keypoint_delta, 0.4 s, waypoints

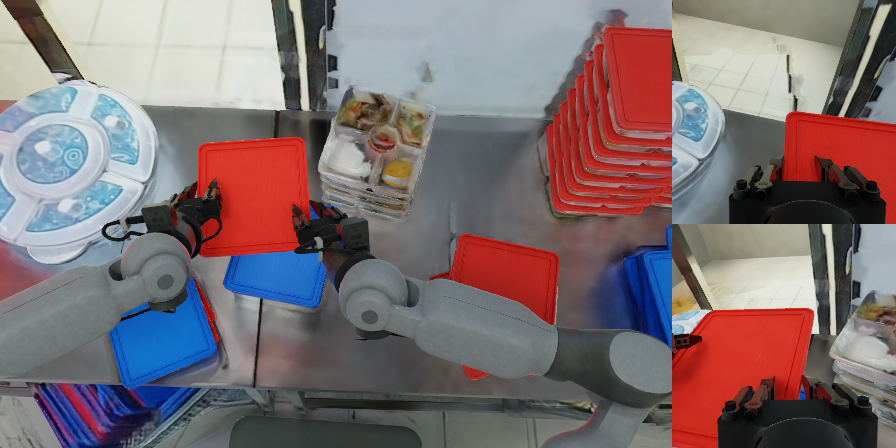R -59 951 460, -38 57 73, 92 19 34, 33. L -239 948 503, 2 59 81, 98 -16 9, 36. Camera 1261, 0 91 41, 100 0 0

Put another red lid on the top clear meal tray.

R523467518514501510508500501 L539474531513498495521497504
